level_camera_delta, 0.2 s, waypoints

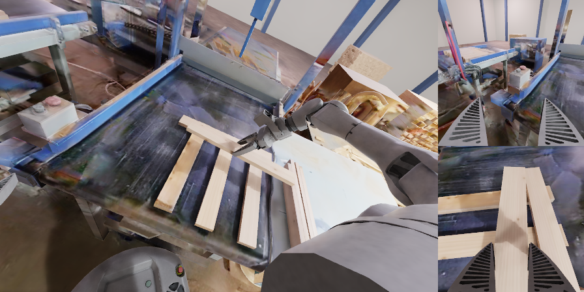R 276 526 534, -45 88 13, 34 3 94, 69. L -344 418 165, -33 38 87, 93 0 36, 119. Base. Head -29 51. Camera 613, 24 69 68, 94 -33 0

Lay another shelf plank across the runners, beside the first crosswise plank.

R492507510500494500459 L500500500 E500500
